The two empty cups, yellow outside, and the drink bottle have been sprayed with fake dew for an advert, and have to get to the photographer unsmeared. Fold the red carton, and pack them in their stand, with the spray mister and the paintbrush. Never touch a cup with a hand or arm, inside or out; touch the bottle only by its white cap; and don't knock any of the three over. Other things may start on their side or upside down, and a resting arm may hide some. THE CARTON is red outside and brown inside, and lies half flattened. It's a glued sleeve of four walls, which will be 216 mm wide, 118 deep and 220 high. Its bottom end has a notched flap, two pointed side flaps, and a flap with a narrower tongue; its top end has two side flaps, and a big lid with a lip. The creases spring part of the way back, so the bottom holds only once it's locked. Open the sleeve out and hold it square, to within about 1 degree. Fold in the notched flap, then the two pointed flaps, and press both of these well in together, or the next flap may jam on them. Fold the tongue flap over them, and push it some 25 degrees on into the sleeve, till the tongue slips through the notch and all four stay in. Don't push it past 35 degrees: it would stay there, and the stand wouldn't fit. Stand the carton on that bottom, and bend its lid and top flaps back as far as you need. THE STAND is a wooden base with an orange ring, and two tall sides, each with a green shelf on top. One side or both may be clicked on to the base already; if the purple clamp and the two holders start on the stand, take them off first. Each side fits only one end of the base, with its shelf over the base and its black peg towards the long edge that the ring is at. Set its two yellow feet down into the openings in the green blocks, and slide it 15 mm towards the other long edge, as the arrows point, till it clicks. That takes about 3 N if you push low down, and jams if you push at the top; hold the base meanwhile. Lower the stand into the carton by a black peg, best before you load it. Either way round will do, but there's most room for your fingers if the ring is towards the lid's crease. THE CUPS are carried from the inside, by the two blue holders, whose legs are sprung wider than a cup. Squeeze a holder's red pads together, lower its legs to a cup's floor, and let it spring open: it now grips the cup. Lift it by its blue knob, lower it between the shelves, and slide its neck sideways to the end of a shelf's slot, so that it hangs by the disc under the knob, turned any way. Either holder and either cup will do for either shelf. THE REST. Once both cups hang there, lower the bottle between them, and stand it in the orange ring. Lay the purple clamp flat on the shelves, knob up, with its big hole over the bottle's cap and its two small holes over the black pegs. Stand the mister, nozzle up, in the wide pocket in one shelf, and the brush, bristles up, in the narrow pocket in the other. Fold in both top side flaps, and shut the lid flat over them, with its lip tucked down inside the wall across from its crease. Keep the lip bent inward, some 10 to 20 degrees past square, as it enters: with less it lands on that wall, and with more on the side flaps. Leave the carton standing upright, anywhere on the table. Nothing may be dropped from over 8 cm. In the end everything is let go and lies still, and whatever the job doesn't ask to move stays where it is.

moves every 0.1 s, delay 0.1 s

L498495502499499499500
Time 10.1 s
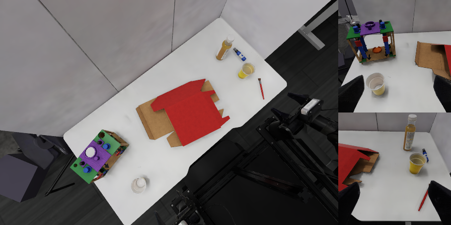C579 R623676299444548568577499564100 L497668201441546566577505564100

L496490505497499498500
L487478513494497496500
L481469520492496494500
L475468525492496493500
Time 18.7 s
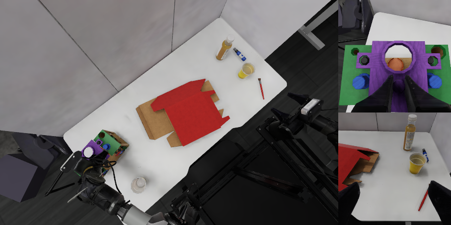C579 R623676299444548568577499564100 L423678241464588531562498578016

L504480522501503502490
L507484533501506502490
L508487534501506502490
L509490536501505502490
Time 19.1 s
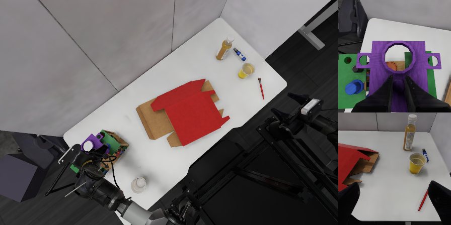C579 R623676299444548568577499564100 L424673247465588533565498576016

L509492537501505502490
L510494540501505503490
L506494528500503503490
L506497529501502503490
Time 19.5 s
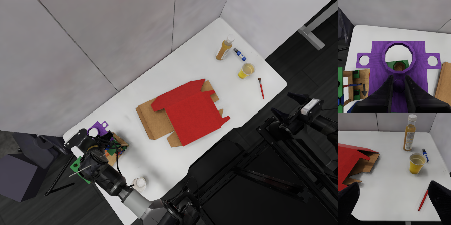C579 R623676299444548568577499564100 L429672261468588536571497570016

L506500532501502503490
L508502538502503503490
L505500529502502503490
L504503528502501503490
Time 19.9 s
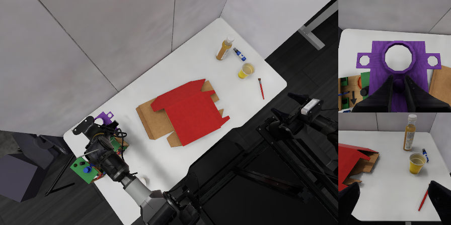C579 R623676299444548568577499564100 L433675272470588537574497567016

L503506531502501504490
L503510537503501504490
L501505528503501504490
L499509525503500504490
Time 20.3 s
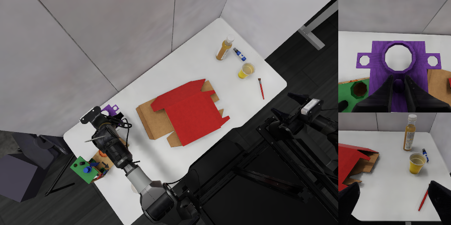C579 R623676299444548568577499564100 L435680280471589536575497566016

L497513526503500504490
L497519530503500505490
L496525528502500504490
L494528524502499504490
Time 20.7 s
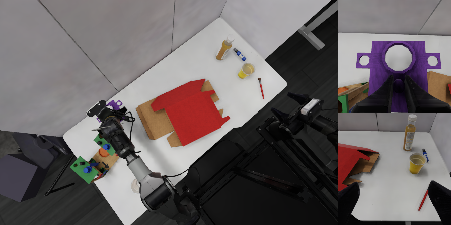C579 R623676299444548568577499564100 L437688287472589536576497565016

L492528521502498504490
L491529517503498504490
L490531515502498504490
L491525511502499503490
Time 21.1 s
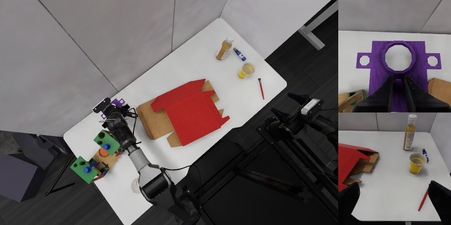C579 R623676299444548568577499564100 L436702293471589535575498566016

L491527509502499503490
L490529507503499504490
L491521506503499504490
L490522505503499504490
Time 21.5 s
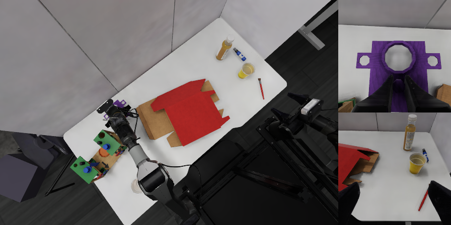C579 R623676299444548568577499564100 L435715295471590534574499567016

L489520504503499504490
L489515504504499504490
L490514503504499504490
L491511503504499504490
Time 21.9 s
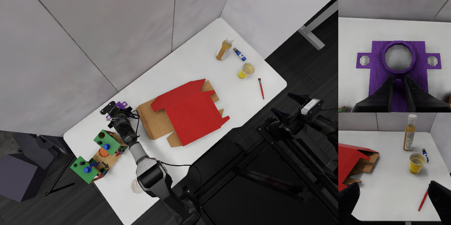C579 R623676299444548568577499564100 L434724295470589534574499567016

L490509502503499504490
L491505502503499503490
L492503502503500503490
L493501502503500503490
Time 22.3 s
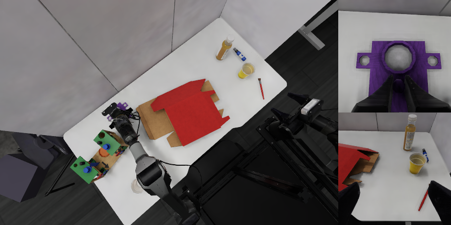C579 R623676299444548568577499564100 L434729295470589534573499568016

L493501503503500503490
L494503502502500503490
L494503501502500503490
L495505500
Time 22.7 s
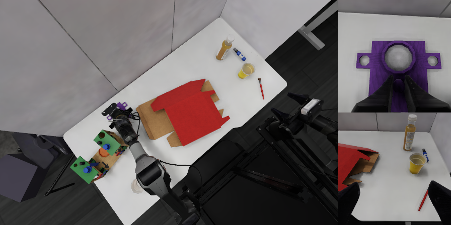C579 R623676299444548568577499564100 L433730296469588536574499568016

L496507500
L496506499
L497506499
L497506498
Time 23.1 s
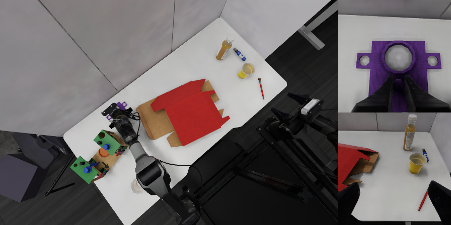C579 R623676299444548568577499564100 L432730296467587537574499567016

L497506498
L497506498
L498505498
L498505498500499500520
L499505498499499500520
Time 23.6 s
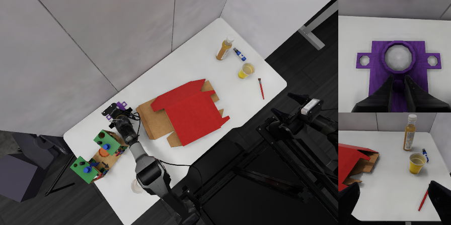C579 R623676299444548568577499564100 L432730296467587537574499568018

L499504498499499500515
L498499498
L499499498
L499499498
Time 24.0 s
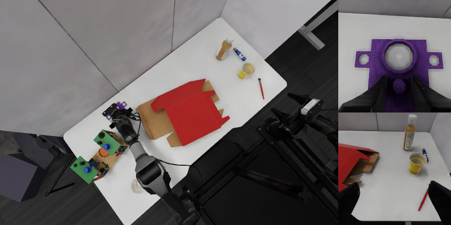C579 R623676299444548568577499564100 L432732296467587537573499568034

hold
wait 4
L501496498
L503491496
L506481493
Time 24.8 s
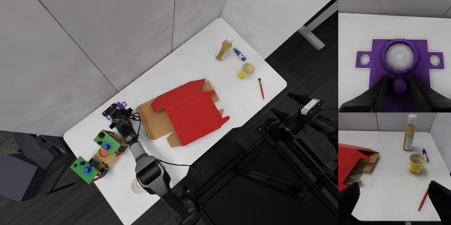C579 R623676299444548568577499564100 L432732296466587537573500568034

L509471491501501500500
L510460496503500499500
L510451502504499499500
L512445508506497497508
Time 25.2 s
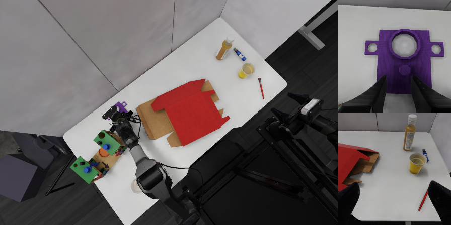C579 R623676299444548568577499564100 L434727291468589533572500569034

L514442512507495495508
L515438512509491493500
L518436512510489491500
L519439508511487489500
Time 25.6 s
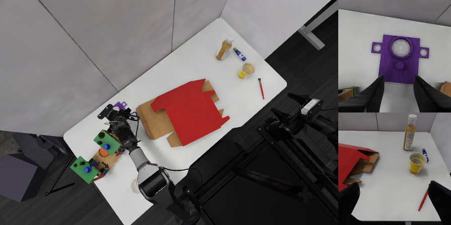C579 R623676299444548568577499564100 L436715290471590532567495574042

L518442505512486488500
L515449500512484488500
L511454497512483489500
L505461494512482489500
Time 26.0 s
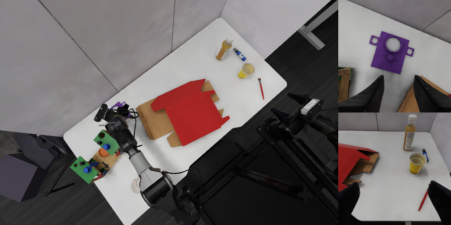C579 R623676299444548568577499564100 L441701290478591535552481583042

L502464493513482489500
L500468492513482489500
L500470490512482489500
L500473489512482489500
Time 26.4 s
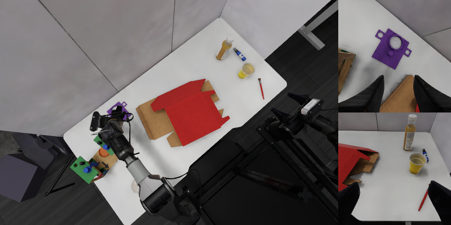C579 R623676299444548568577499564100 L441693285482591538529468590042

L499474488512483489500
L499474488512483489500
L499474488512483489500
L500474488511482489500
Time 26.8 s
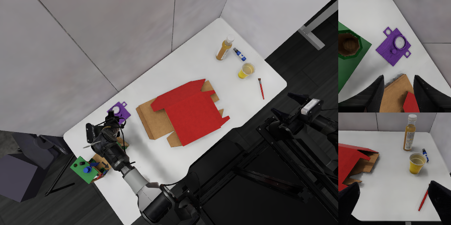C579 R623676299444548568577499564100 L439689279485589542504458591042

L500474488511483489500
L500474487512483489500
L501475487512483489500
L501475487512483489500
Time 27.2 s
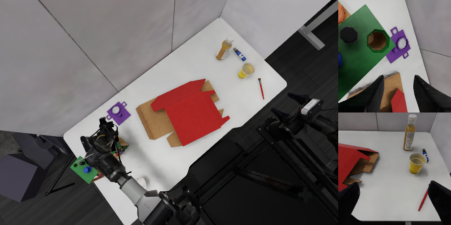C579 R623676299444548568577499564100 L438684272488587547475452584042

L501475488512483488500
L501475488511483488500
L502476488511484488500
L502477488511484488500
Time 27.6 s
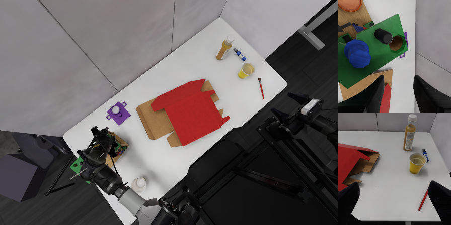C579 R623676299444548568577499564100 L437680267490585552454450574042

L502478488512484488500
L502479488512484488500
L502480489511484488500
L501481490511484488500
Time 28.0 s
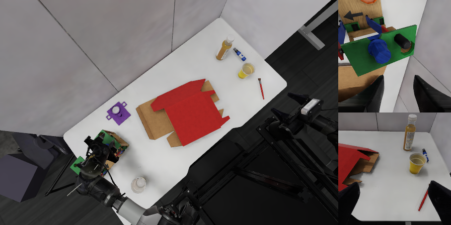C579 R623676299444548568577499564100 L436677260493581558431454556042

L501483490511484488500
L501484490511484487500
L501485491511484487500
L500486491510484487500
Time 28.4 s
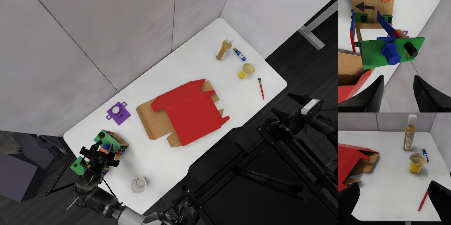C579 R623676299444548568577499564100 L435676255493578562416462539042

L500487492510485488500
L500488492510485488500
L499489491510484487500
L499490492510485488500
